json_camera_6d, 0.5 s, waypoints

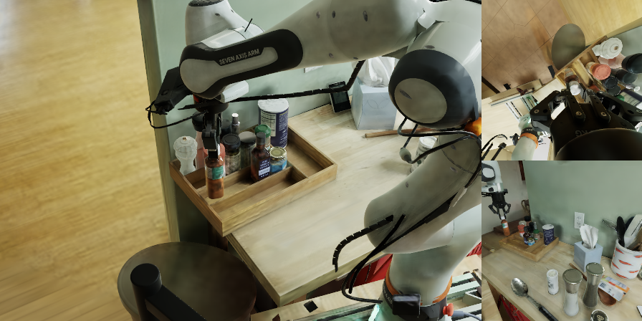R -60 -26 1200, 1 78 62, 10 -62 78, 28. Camera 984, -1 -75 -66
{"arm": {"position": [-0.060, -0.026, 1.200], "rotation": [-0.995, -0.056, 0.087, 0.103, -0.621, 0.777], "gripper": 0.028}}

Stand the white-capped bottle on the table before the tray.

{"arm": {"position": [0.036, 0.036, 1.151], "rotation": [-0.994, -0.069, 0.089, 0.112, -0.655, 0.748], "gripper": 0.000}}
